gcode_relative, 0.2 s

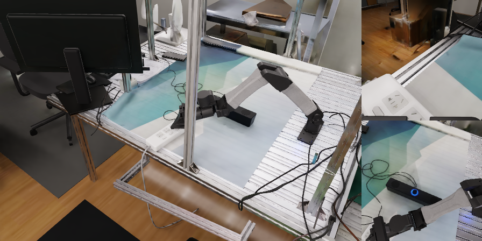R 510 397 42, 75 60 -27, 63 -78 0, 0. Camera -107 1193 914, 45 -63 -64, -81 -58 0

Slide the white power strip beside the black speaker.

G91 G1 X-21.2 Y-22.2 Z1.0 A-0.3 B0.0 C0.2 S0.0
